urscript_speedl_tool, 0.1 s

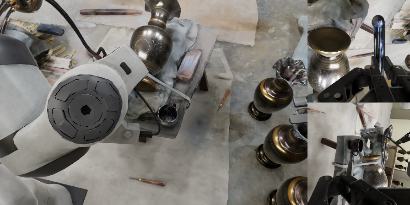R 314 429 235, -90 42 8, -42 -91 0, 86. L -128 436 327, -18 74 65, -98 -22 -2, 16. Camera 899, 0 86 52, 100 0 0

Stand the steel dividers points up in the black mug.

speedl(in_tool([0.000, 0.000, 0.000, 0.00, 0.00, 0.00]), a=5) # right
rq_move(8) # right
speedl(in_tool([0.062, -0.125, -0.048, 0.16, -0.34, -0.25]), a=5) # left
rq_move(255) # left
